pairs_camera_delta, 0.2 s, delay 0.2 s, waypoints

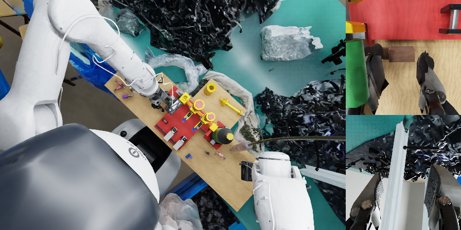R 404 203 686, 53 21 82, 6 -98 21, 51. L -34 -44 903, 36 40 84, -69 72 -5, 37. Camera 985, 0 -8 -100

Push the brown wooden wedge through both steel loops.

R: position x=+0 y=+1 z=+0 rotation rx=+0.5 ry=-0.2 rz=-0.4 grip=+1 | L: position x=-6 y=-5 z=-12 rotation rx=-0.3 ry=-0.3 rz=+0.1 grip=-1
